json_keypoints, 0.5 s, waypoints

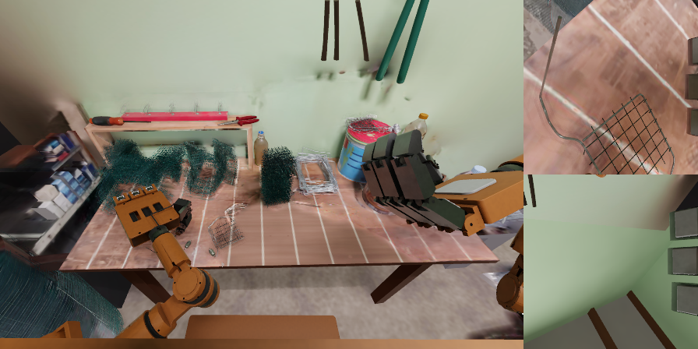R 419 -263 399, 78 31 54, 61 -55 -57, 70, tips -134 -46 137, -172 -125 131, -150 -155 129, -126 -181 116. L 456 311 43, -11 -3 -99, 2 100 -3, 94, tips -131 47 138, -187 154 122, -162 183 121, -133 206 109. Base. Head 0 43. Camera 84 2 627, 73 0 -68, 0 -100 0
{"right": {"points": [324.8, -299.4, 334.5, 391.3, -237.7, 425.1, 446.4, -287.5, 373.4], "thumb": [-133.8, -45.9, 136.5], "index": [-172.2, -125.1, 131.0], "middle": [-150.1, -155.3, 128.8], "ring": [-125.6, -180.8, 115.9]}, "left": {"points": [468.7, 314.3, 162.2, 457.2, 367.8, 41.1, 454.8, 253.7, 44.8], "thumb": [-130.5, 47.4, 138.3], "index": [-186.8, 153.8, 121.7], "middle": [-162.4, 183.5, 120.7], "ring": [-133.0, 206.1, 109.4]}, "base": [0.0, 0.0, 0.000], "head": [0.000, 0.751]}

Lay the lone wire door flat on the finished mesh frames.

{"right": {"points": [324.8, -299.4, 334.6, 391.5, -237.9, 425.0, 446.2, -287.3, 373.8], "thumb": [-134.3, -46.5, 135.9], "middle": [-150.3, -155.4, 128.7], "ring": [-125.9, -181.0, 115.8]}, "left": {"points": [457.3, 323.1, 139.5, 444.9, 376.1, 18.3, 444.5, 262.3, 22.2], "thumb": [-130.3, 47.5, 138.3], "index": [-187.4, 154.3, 121.4], "middle": [-162.6, 183.7, 120.5], "ring": [-133.4, 206.4, 109.1]}}
